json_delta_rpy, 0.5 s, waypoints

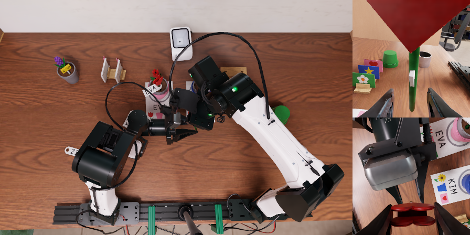R 270 -19 249, 8 33 -94, 96 -27 -1, 40. L 263 -33 162, -2 -100 0, -100 2 10, 33. Camera 32 51 926, 33 -3 -94, -2 -100 3

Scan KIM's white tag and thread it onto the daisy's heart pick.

{"right": {"grip": 0.00}, "left": {"position": {"x": 18.2, "y": 137.5, "z": -34.6}, "rotation": {"roll": 13.7, "pitch": 1.5, "yaw": 29.0}, "grip": 0.53}}
